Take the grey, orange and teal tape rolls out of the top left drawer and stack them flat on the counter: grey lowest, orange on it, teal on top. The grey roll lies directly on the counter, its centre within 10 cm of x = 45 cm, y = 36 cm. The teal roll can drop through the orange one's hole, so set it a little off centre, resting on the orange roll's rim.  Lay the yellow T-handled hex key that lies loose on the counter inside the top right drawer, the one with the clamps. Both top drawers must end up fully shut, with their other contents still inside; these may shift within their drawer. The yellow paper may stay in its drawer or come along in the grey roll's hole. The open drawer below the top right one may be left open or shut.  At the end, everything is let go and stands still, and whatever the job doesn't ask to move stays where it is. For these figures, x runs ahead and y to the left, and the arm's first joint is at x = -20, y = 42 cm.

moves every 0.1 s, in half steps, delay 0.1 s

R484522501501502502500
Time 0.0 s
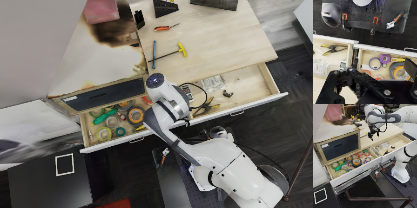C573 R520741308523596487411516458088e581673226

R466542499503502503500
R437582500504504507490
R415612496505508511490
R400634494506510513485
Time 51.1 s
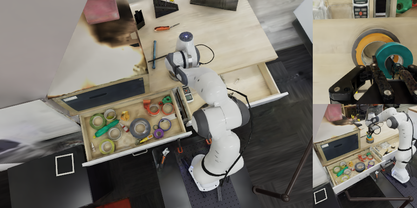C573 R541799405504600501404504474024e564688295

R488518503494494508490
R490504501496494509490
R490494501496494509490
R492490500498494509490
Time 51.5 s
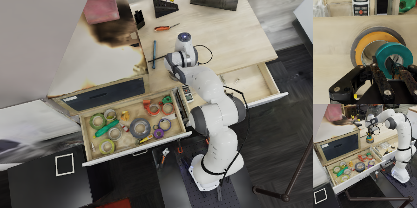C573 R541801406504600500404504474024e563690297

R491492498496494509490
R493492496496494509490
R495494497498496507490
R499496496497496505490
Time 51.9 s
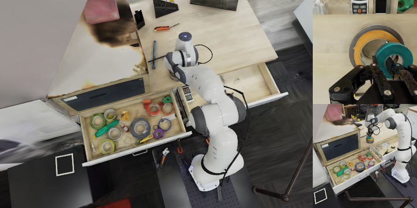C573 R540800406501600500404501472024e563690297

R498496494
R498496494
R499496496
R499498496
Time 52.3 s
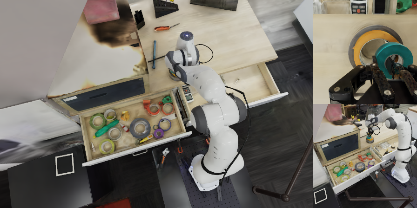C573 R540800406500600499404499471024e564690298

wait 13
R502506501
R501512504
R502512506
R502512506
R502510506
R502510506
R500510506500502500517
R500510506500502500517
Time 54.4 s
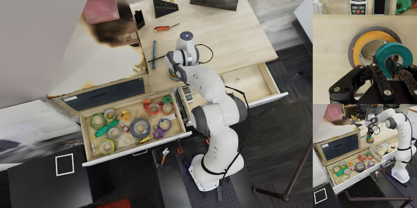C573 R540800406500600499404499471024e564690297

R501492504502502499517
R502476499502502499509
R501456498
R502438493
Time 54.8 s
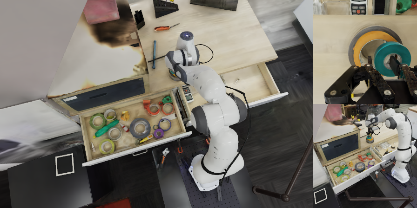C573 R540798406499600499404499471040e564689296

R497440476
R492446459
R478470419502500499500
R464490383504500499500
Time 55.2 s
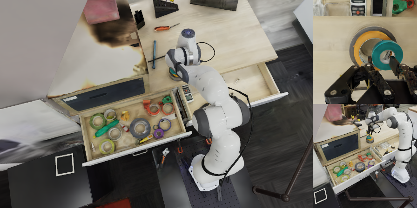C573 R539792403498600500404498471040e565686292

R450504344506502498500
R445508320510502499500
R445508304512502499500
R447508297515500500500
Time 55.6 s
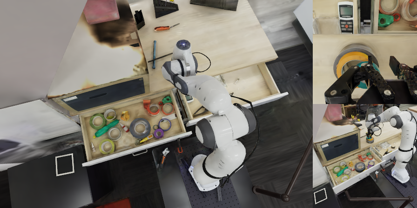C573 R529794382498600500404498471040e567679279

R447510299515500500500
R446514303517500501500
R444520310517502501500
R442524315517502501500
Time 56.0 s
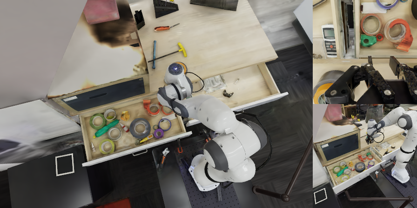C573 R518799350497600505404499471040e571672261

R437530320515502502500
R433534328516502504500
R430536333516500504500
R427540338516500504500
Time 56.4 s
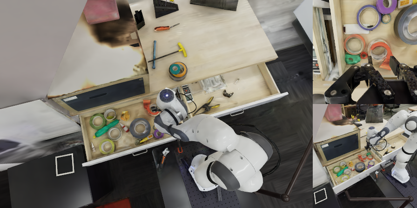C573 R508805326496600509404499471040e573671251

R426540340516500504500
R422540341516502504500
R421540344514502504500
R418542343514502504500
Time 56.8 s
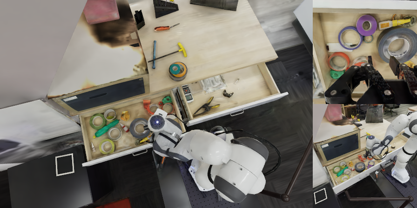C573 R495813298496599516404501471040e570671246

R415546344512500507500
R410552341510500507500
R415562358506502507500
R415568375502502508500
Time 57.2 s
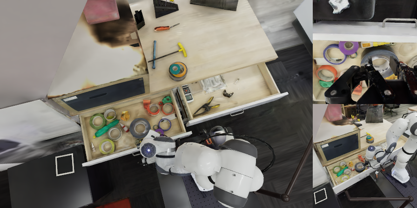C573 R486820275495597525405503469040e563672248

R424578412498504507500
R434590440493504504500
R449598469492504502500
R458602485492504500500
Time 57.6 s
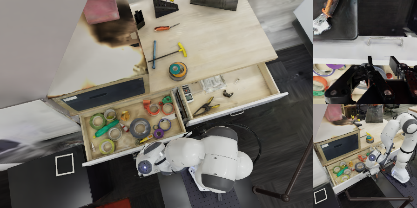C573 R481829267493596525405501470040e554676259

R465582500494504500500e419564607
R465560508e442552580
R465534515
R466516520
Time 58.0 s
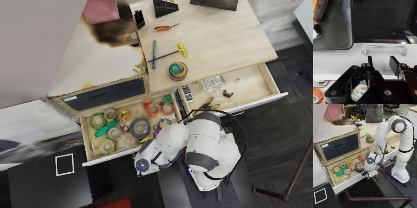C573 R479839268495597523404502471040e545682271

R468508526
R471504529
R468504549504498505500
R461502574508498506500
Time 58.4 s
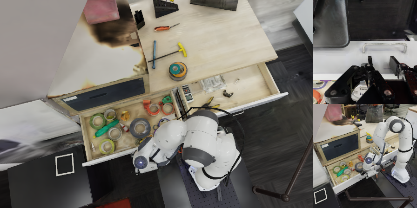C573 R477840270494597523404501472040e543684274

R448500615512498507500
R438500652517498508500
R430498681521498508500
R424498697523498508500
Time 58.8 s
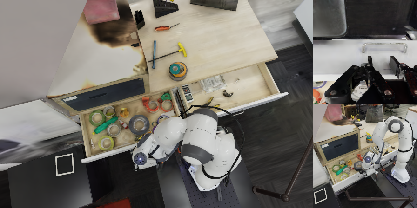C573 R473840284492596527404500472040e543686278

R424498704525498507500
R424496702525498507500
R427496692525498507500
R429496683525498507500
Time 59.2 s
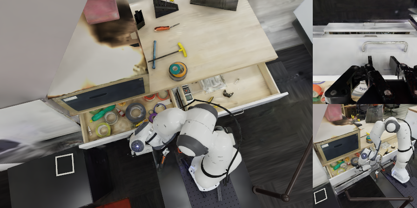C573 R466840309489592537404500472040e542690285

R430498675521498506500
R432500668516496506500
R434504659511496503500
R436506652507496502500
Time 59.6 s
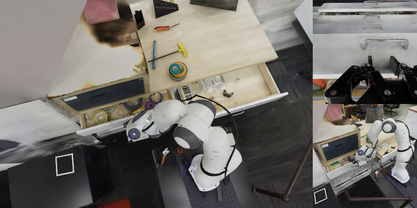C573 R460839328488589543404500473040e541695291

R443506631504496501500
R448506613
R455506588
R460508570
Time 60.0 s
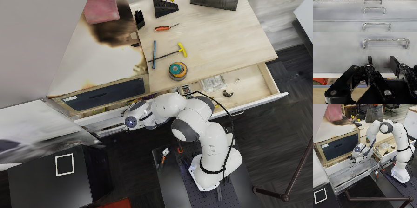C573 R455839346488588545404500473040e540700297

R468510547
R472512533
R476512526
R478510523
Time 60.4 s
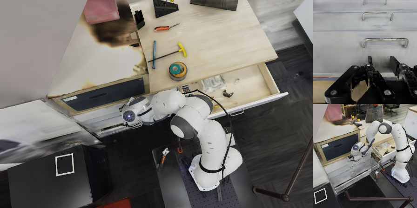C573 R453839351487588545404500473040e540703299

R478508525
R479506529
R479506535
R478504538
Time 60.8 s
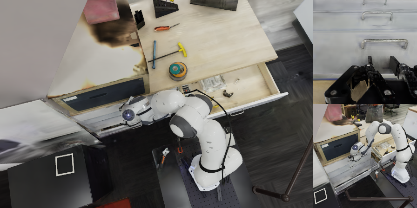C573 R452839352488589544404500472040e540704300

R479504535
R480504531
R481506527
R482504524
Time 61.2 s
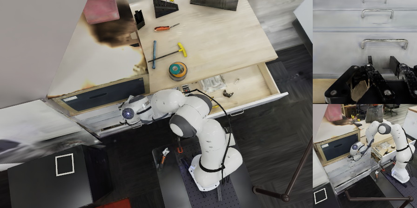C573 R452840354488589544404501472040e540705301

R482504524
R482502524
R484502523
R484500523
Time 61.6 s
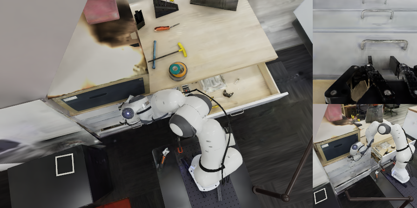C573 R451840354487589544404500472040e541704300

R484500523
R504488507501498502500
R522478491498498501500
R560456462494498500500
R595434435489498499500
R632412432487498498500
R655398440488498495500
R671390466492498494500
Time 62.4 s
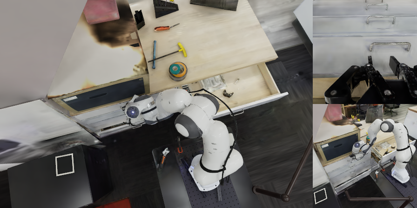C573 R463833350487592538404498472040e549696297

R677390486492496494500
R679394498494496495500
R676396505494496495500
R670400513494496495500
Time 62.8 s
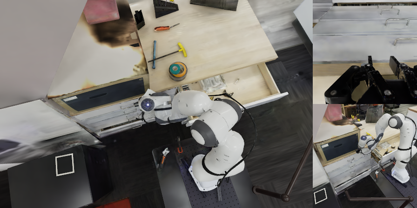C573 R489817354489594533404498473040e563682284

R659404518496496495500
R619428507499496496500
R609432524500496494505
R609432543500496494505
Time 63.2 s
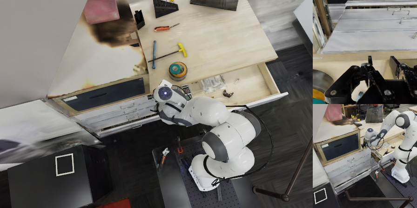C573 R506807360489595530404497473041e569675273

R608430577498496494505
R608428600496496493500
R596432622494496493500
R581436635492496494500
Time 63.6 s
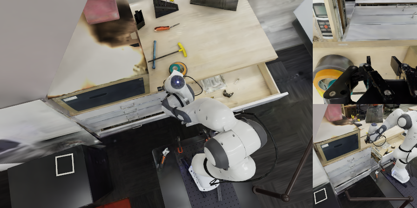C573 R522797373491595529404499473045e571674269

R570448646491496496500
R561464653489496499500
R558486662489498499500
R558504670490498501500
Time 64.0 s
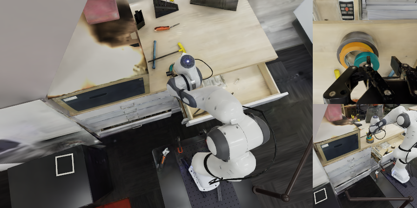C573 R536787397493596526404500473045e576678280

R557526675492500500500
R556542677494502500500
R556560675
R551570675498504499500e509626643
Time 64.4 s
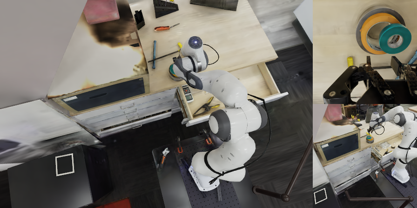C573 R546791420493597524403499475045e581689297

R541584661498502499504e499632632
R528592646
R512590618
R505584594
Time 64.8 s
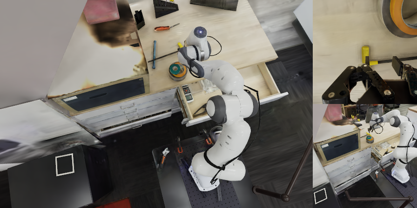C573 R552802437492597523403497477050e582702310

R500556565
R498530542
R497508524500498494500
R498498515500498494500
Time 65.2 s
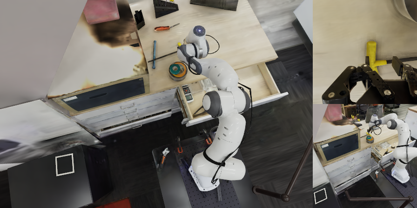C573 R552809444491597523403497477050e581712317

R498496509500498492500
R500500506500498492500
R499504504
R499506502
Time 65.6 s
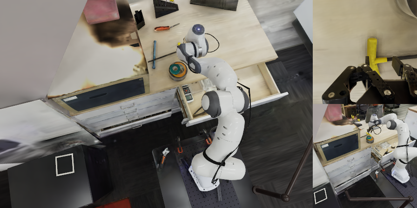C573 R552808445494597523403499475050e581713318

R501506502
hold
hold
hold
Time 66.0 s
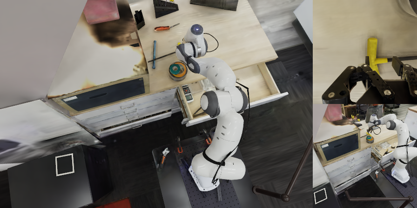C573 R552809445494597523403500475050e580713318

hold
hold
R499498496
R499498496
